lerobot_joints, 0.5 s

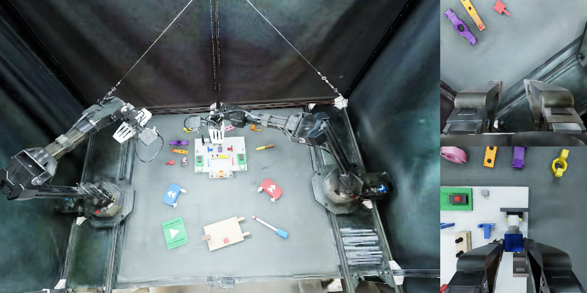R joints -30 37 -20 9 60 -32, 249 32 47, 0 25 -97, 100 0 0, 24. L joints 51 -16 28 0 79 92, 208 312 172, 0 0 -100, -74 67 0, 25. Camera -269 8 1036, 44 -1 -90, -5 -100 -2
{"right_j1.pos": -29.7, "right_j2.pos": 37.1, "right_j3.pos": -20.3, "right_j4.pos": 8.8, "right_j5.pos": 59.8, "right_j6.pos": -32.0, "right_grip.pos": 37, "left_j1.pos": 51.2, "left_j2.pos": -16.4, "left_j3.pos": 28.2, "left_j4.pos": 0.5, "left_j5.pos": 78.7, "left_j6.pos": 91.7, "left_grip.pos": 39}

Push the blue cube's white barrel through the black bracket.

{"right_j1.pos": -29.6, "right_j2.pos": 37.2, "right_j3.pos": -20.9, "right_j4.pos": 8.8, "right_j5.pos": 59.7, "right_j6.pos": -31.9, "right_grip.pos": 0, "left_j1.pos": 51.2, "left_j2.pos": -16.4, "left_j3.pos": 28.2, "left_j4.pos": 0.5, "left_j5.pos": 78.7, "left_j6.pos": 91.7, "left_grip.pos": 39}
